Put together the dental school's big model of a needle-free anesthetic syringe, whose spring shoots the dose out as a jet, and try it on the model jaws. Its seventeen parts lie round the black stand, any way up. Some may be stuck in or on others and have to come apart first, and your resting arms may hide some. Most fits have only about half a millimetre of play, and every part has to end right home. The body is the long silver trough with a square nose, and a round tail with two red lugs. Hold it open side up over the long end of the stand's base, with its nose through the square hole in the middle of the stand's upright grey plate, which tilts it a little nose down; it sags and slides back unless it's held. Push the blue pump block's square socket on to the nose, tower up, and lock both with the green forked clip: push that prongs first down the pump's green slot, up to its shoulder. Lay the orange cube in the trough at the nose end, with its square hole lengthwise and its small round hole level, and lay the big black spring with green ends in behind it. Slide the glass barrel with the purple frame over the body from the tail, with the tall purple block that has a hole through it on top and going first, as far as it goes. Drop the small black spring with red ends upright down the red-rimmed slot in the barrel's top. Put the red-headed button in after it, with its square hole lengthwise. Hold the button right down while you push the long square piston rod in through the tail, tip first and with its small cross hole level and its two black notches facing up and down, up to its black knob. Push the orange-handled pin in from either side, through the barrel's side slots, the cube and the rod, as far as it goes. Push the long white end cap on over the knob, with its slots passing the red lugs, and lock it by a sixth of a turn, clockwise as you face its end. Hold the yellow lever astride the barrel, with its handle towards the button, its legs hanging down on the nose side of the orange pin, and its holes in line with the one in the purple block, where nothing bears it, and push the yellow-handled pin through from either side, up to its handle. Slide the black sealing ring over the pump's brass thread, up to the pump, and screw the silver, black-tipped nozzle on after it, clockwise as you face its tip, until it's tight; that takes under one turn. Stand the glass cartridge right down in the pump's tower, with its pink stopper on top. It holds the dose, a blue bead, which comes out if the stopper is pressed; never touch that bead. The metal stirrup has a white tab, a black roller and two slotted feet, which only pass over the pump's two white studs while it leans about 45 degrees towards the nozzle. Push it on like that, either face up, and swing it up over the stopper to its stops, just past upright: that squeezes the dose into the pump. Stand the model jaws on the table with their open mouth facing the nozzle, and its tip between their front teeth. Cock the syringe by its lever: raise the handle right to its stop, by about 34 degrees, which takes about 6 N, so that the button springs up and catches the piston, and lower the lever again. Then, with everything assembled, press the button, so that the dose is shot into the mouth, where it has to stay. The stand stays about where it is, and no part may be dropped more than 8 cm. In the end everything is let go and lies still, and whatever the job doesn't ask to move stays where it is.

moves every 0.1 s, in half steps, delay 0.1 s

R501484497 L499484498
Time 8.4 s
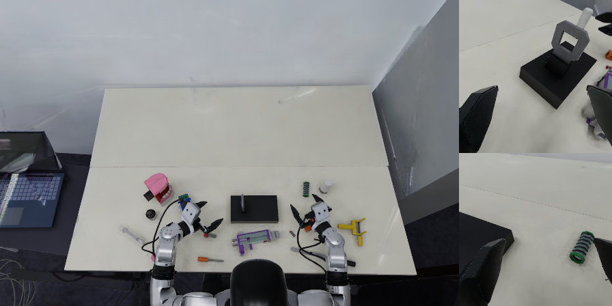C563 R563764338457527586590502544082e579752253 L488761327576532557564478427082e452750257

R500466496 L500468496
R500436489 L502438490
R501414487 L502418488
R515392483495500498500 L492404482498496505500
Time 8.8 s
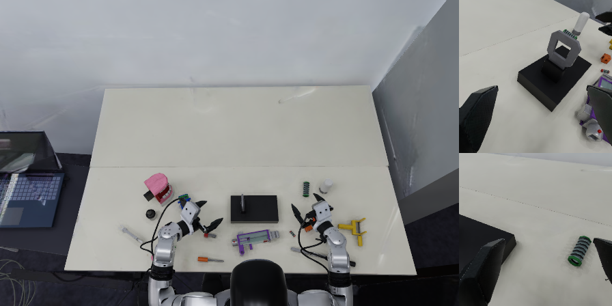C563 R563755337457528586590502544082e582749255 L488752326576532557564478427082e451748259

R530380483489500494500 L485400476495492509500
R569408458473502481500 L445424462486482519500
R598446433459502476500 L407454450480476524500
R613482418455506476500 L377484446476468530500
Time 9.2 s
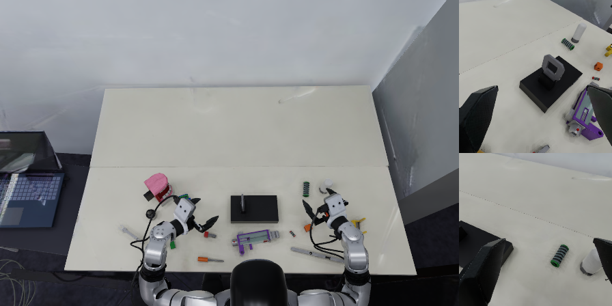C563 R573739331462544581589495545082e591738257 L479739321566544561573481435082e445740260

R611500418458510483500 L369496447478468531500
R598506428467510490500 L371504452482468529500e468428414
R590502440477510492500 L373502462486468530500e480436422
R578496454487510495500 L390496471492476523500
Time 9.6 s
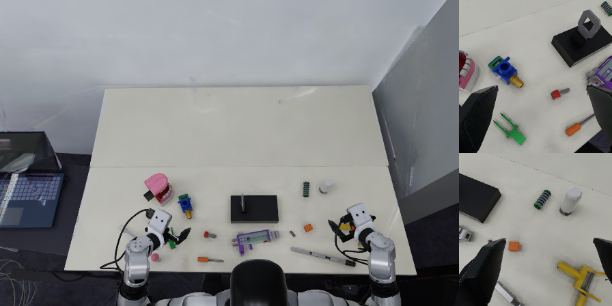C563 R590742316469567567591499542082e598725248 L457742310543565562587487453082e439729248

R571490461491508493500 L399490477497478523500
R554484473495506493500 L412492481500482520500
R545482479498504494500 L421490483499486518500
R528486490 L438488487498490512500
